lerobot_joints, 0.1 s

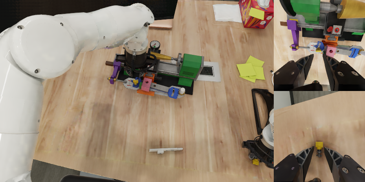R joints 12 -13 -52 -93 -46 -54 42, 261 -469 19, -22 -16 -96, 14 97 -19, 30. L joints -19 -90 55 -58 162 49 48, 493 45 154, -6 -1 -100, -1 -100 1, 28. Camera 81 -15 802, 47 6 -88, 13 -99 0
{"right_j1.pos": 12.5, "right_j2.pos": -12.9, "right_j3.pos": -52.1, "right_j4.pos": -93.5, "right_j5.pos": -46.2, "right_j6.pos": -53.8, "right_j7.pos": 41.9, "right_grip.pos": 38, "left_j1.pos": -19.2, "left_j2.pos": -90.2, "left_j3.pos": 55.1, "left_j4.pos": -57.9, "left_j5.pos": 161.8, "left_j6.pos": 49.3, "left_j7.pos": 47.8, "left_grip.pos": 35}

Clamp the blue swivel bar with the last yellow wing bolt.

{"right_j1.pos": 12.4, "right_j2.pos": -13.4, "right_j3.pos": -52.2, "right_j4.pos": -93.3, "right_j5.pos": -46.4, "right_j6.pos": -53.7, "right_j7.pos": 42.0, "right_grip.pos": 10, "left_j1.pos": -19.2, "left_j2.pos": -90.2, "left_j3.pos": 55.1, "left_j4.pos": -57.9, "left_j5.pos": 161.8, "left_j6.pos": 49.3, "left_j7.pos": 47.8, "left_grip.pos": 34}
